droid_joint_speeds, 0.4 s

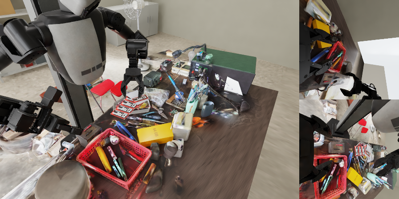R joints 45 -40 -33 -139 -1 12 88, 193 -247 153, -2 64 -77, 100 3 0, 92. L joints 4 53 -21 -151 48 45 2, 325 -1 223, 48 -77 -43, -85 -53 1, 60. Camera 762 -529 733, -42 67 -61, 84 54 1

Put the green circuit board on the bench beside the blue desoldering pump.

[0.00, 0.00, 0.00, 0.00, 0.00, 0.00, 0.00, 0.00, -0.26, 0.35, -0.14, 0.11, 0.98, -0.19, 0.83, 0.35]
